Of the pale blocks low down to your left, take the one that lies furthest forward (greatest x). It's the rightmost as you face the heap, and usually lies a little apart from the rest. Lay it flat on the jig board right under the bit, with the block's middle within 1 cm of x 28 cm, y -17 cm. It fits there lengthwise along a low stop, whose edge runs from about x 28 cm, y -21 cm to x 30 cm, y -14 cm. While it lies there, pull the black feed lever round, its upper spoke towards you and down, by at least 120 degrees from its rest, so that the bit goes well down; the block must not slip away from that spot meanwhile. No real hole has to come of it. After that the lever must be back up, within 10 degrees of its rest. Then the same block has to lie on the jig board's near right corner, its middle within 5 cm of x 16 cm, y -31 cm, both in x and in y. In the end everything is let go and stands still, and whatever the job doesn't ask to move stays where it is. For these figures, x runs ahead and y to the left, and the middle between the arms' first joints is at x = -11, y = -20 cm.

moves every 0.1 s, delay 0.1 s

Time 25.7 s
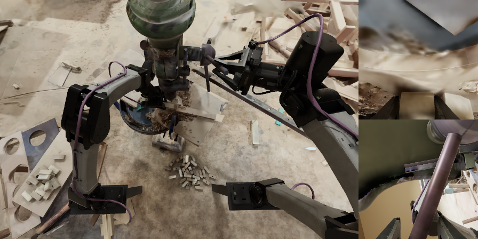C569 R525583321408516535508597476030 L488678334545589490518502598027

R500483512469500509500 L500499500500500500472
R500488509473499508500 L500499500500500500472
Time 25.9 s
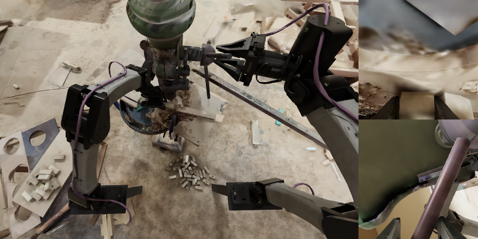C569 R526579325408517536503592462030 L488678334545589490518502598025

R507492499481498505522 L500500499499500500478
R514494492488497503522 L499499498499500500478
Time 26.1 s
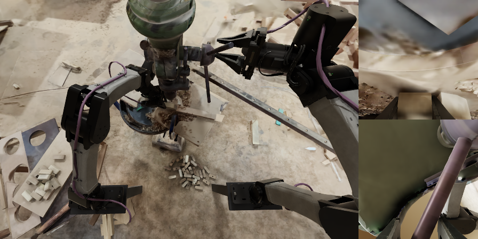C569 R526577327408518534499587451035 L488678334545589491518501598022

R527491485493498502515 L496496496499500500478
R537487482497499501500 L494493495
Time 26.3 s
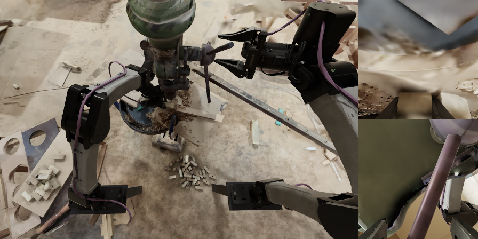C569 R529578327407520532498583444053 L488678334545589491518501598022

R541483477500498501505 L488486487
R540478472503496501500 L481479478
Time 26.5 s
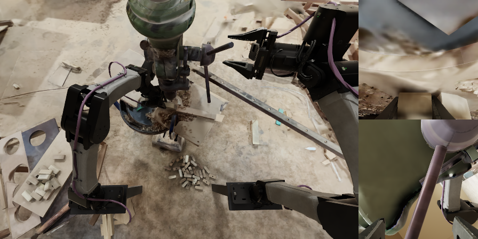C569 R536578327408521534497581441056 L488678333545589491518501598022

R531479471504495501500 L477473470
R522482473503494501500 L478470468
